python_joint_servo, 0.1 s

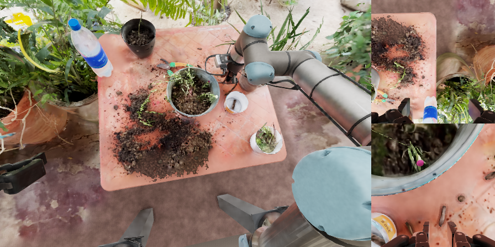R joints 85 -57 88 -121 -88 83, 677 -225 59, 0 3 -100, 100 3 0, 30. L joints 71 -125 112 -102 -81 -15, 376 360 413, 45 1 -89, 3 100 2, 87. Camera 315 77 773, 24 -12 -96, -16 -98 8
right.servo_j([1.476, -0.991, 1.536, -2.114, -1.541, 1.448])
right.gripper.move(0.030)
left.servo_j([1.242, -2.186, 1.958, -1.781, -1.421, -0.261])
left.gripper.move(0.087)

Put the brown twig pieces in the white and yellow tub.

right.servo_j([1.483, -0.953, 1.503, -2.116, -1.533, 1.574])
